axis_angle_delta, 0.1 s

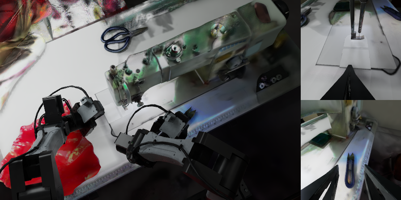R 254 -219 96, 39 -79 -47, -89 -45 1, 54. L 421 -8 12, 12 -80 -58, -99 -12 -4, 0. Camera 35 -14 1053, 32 -15 -93, -43 -90 0

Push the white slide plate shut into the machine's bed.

right position: 0.0 0.0 0.0; rotation: -0.34 0.75 0.57 0.1; gripper: 5.4
left position: -1.6 -0.5 -2.5; rotation: 0.60 0.80 -0.01 5.3
